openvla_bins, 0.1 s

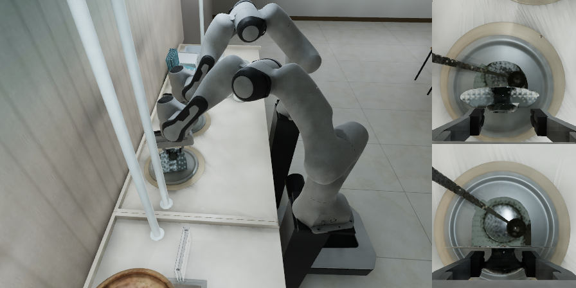R -187 -177 1534, 2 68 73, 98 13 -15, 44. L -202 33 1294, 3 77 63, 99 -10 8, 53. Camera 1031, -1 -71 -70

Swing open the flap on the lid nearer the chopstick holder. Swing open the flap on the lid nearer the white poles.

129 127 128 128 129 128 137 128 126 127 126 129 127 178
